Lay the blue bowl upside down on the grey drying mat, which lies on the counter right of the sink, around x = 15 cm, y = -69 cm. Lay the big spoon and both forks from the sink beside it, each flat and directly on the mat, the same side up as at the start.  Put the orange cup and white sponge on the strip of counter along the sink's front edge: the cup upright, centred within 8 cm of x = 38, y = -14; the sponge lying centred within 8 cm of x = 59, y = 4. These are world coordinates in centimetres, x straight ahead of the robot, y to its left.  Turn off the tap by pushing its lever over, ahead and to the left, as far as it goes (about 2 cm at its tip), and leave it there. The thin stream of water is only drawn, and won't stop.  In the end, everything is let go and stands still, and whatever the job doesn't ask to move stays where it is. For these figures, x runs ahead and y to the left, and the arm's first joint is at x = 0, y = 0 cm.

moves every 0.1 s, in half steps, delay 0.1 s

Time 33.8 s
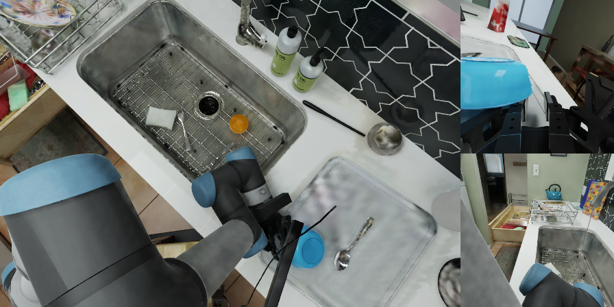C578 R536691224539526412417468454022

R480504519528504500500
R480504519528504500500
R478504521528504500500
R478506521530504499500
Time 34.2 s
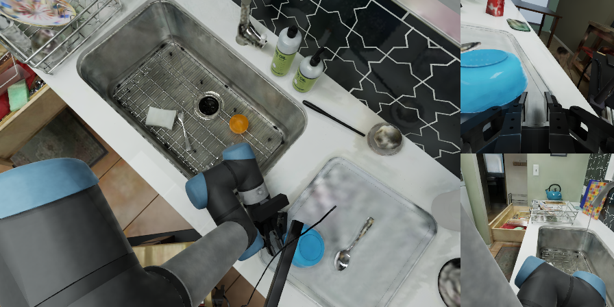C578 R532693227536542417416477452022

R479488525517502499500
R480470529
R470444543500500500514
R465434552500500500514
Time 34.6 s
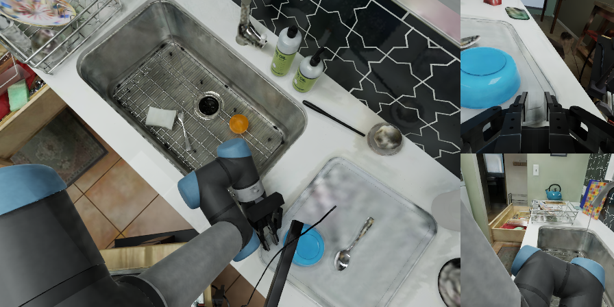C578 R528690232535550421415481451023

R459426560502500499512
R460426562
R461426563503502497500
R465428565505506496500
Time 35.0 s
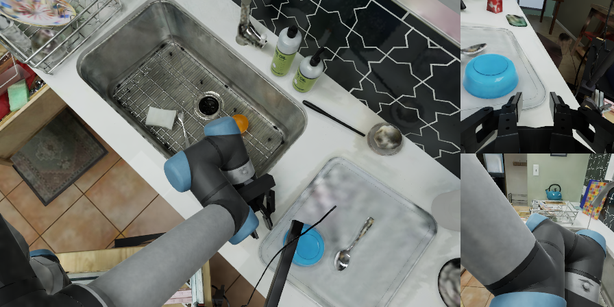C578 R521678242535550421415481451036

R471434568509512495500
R475436570512516495500
R483448561512516495500
R487458550512514495500
